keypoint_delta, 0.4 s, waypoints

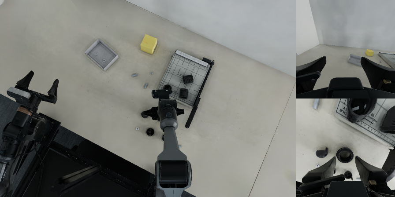R 67 1050 134, 0 100 1, 100 0 3, 54. L -405 895 254, 31 15 94, 95 -2 -32, 99. Camera 1101, 0 98 19, 100 0 0

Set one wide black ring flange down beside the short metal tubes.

R500514498504499500495499499
